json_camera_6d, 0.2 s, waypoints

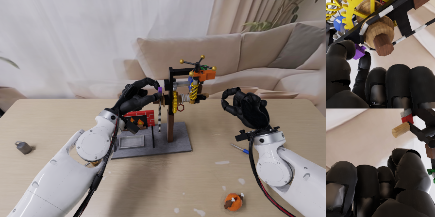R 193 -34 550, -91 -29 30, -36 91 -20, 0, tips 1 -148 192, 15 -149 191, -4 -123 119, -5 -129 104, 21 -117 97. L -12 -57 522, 95 -25 -17, -4 -68 73, 14, tips -9 145 201, 8 161 187, -4 127 108, 4 136 94, 15 128 80. Camera 622, -1 -70 -72
{"right": {"position": [0.193, -0.034, 0.550], "rotation": [0.214, 0.286, 0.934, -0.357, 0.913, -0.197], "gripper": 0.000, "thumb": [0.001, -0.148, 0.192], "index": [0.015, -0.149, 0.191], "middle": [-0.004, -0.123, 0.119], "ring": [-0.005, -0.129, 0.104], "little": [0.021, -0.117, 0.097]}, "left": {"position": [-0.012, -0.057, 0.522], "rotation": [0.299, 0.688, 0.661, -0.043, -0.682, 0.730], "gripper": 0.014, "thumb": [-0.009, 0.145, 0.201], "index": [0.008, 0.161, 0.187], "middle": [-0.004, 0.127, 0.108], "ring": [0.004, 0.136, 0.094], "little": [0.015, 0.128, 0.080]}}

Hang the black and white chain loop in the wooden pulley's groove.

{"right": {"position": [0.193, -0.034, 0.550], "rotation": [0.214, 0.284, 0.935, -0.355, 0.914, -0.197], "gripper": 0.000, "thumb": [0.001, -0.148, 0.192], "index": [0.015, -0.149, 0.190], "middle": [-0.004, -0.123, 0.119], "ring": [-0.005, -0.129, 0.104], "little": [0.021, -0.117, 0.096]}, "left": {"position": [-0.010, -0.056, 0.522], "rotation": [0.298, 0.692, 0.658, -0.040, -0.680, 0.733], "gripper": 0.000, "thumb": [-0.009, 0.146, 0.201], "index": [0.008, 0.161, 0.187], "middle": [-0.004, 0.127, 0.108], "ring": [0.004, 0.136, 0.094], "little": [0.015, 0.128, 0.080]}}
